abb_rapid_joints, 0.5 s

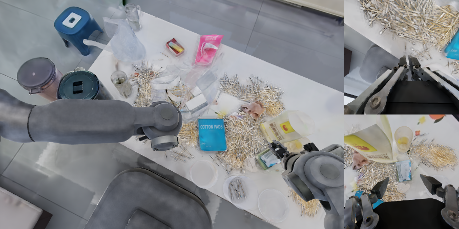R joints -50 49 -10 93 103 -15 68, 419 -303 113, 28 -19 -94, -56 -83 0, 88. L joints 37 -59 40 -93 -128 -3 -77, 265 88 78, -10 -3 -99, 60 -80 -4, 10. Camera 213 32 753, 27 14 -95, 45 -89 0
T_ROB_R: MoveAbsJ [-50.4,48.6,-9.9,92.9,102.9,-14.8,67.9], vmax, fine, tool0;
T_ROB_R: g_MoveTo 88.2;
T_ROB_L: MoveAbsJ [36.6,-59.2,40.0,-93.3,-127.9,-2.7,-77.0], vmax, fine, tool0;
T_ROB_L: g_MoveTo 9.6;

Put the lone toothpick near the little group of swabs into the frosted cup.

T_ROB_R: MoveAbsJ [-50.3,48.7,-10.0,92.8,102.8,-14.8,68.1], vmax, fine, tool0;
T_ROB_L: MoveAbsJ [37.5,-62.2,41.8,-84.5,-126.3,0.2,-71.0], vmax, fine, tool0;
T_ROB_L: g_MoveTo 10.8;
